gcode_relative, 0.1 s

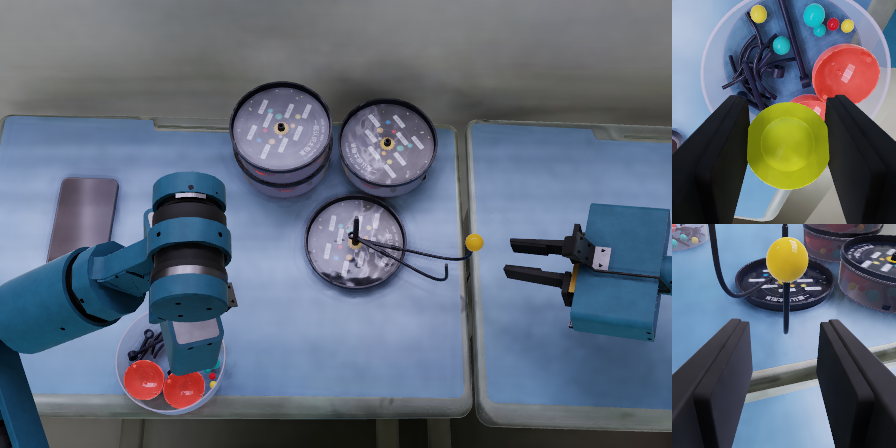R 421 -211 81, 24 90 -37, 96 -26 0, 26. L 323 169 105, -6 19 -98, -95 -31 0, 29. Camera 59 -6 984, 41 1 -91, 2 -100 0

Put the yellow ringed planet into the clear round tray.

T1 G91 G1 X0.0 Y0.0 Z0.0 A0.0 B0.0 C0.0 S25.7
T2 G91 G1 X-0.6 Y-2.9 Z-12.1 A0.0 B0.0 C0.0 S19.3
